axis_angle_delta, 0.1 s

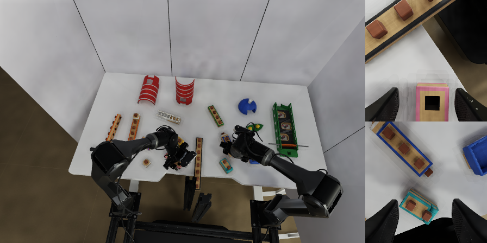R 207 -156 116, 23 -9 -97, -36 -93 0, 55. L 175 80 27, -14 -22 -96, -81 59 -2, 56. Camera -149 49 993, 49 3 -87, 7 -100 1

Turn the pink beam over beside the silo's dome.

right gripper: 5.6
left position: -0.4 0.3 -0.4; rotation: 0.49 0.86 -0.11 1.0; gripper: 1.6
